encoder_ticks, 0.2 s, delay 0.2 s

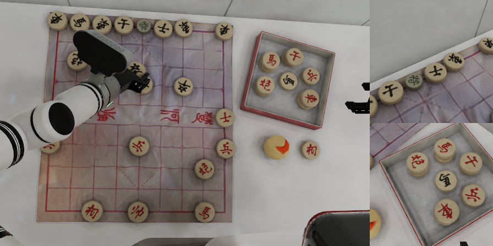R joints 37 50 -147 -94 -85 -37 161, 349 -282 112, 25 26 -93, 71 -71 -1, 57. L joints -41 -62 -10 -89 39 5 51, 406 228 79, 48 -33 -81, -56 -83 0, 45. Camera 153 209 870, 17 -11 -98, -1 -99 11
2470,2622,378,984,1084,1624,3877,57,1579,1348,1930,1039,2495,2102,2632,45

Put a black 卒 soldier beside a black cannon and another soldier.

2470,2622,378,984,1084,1624,3877,57,1758,1349,1733,1130,2552,1949,2703,39
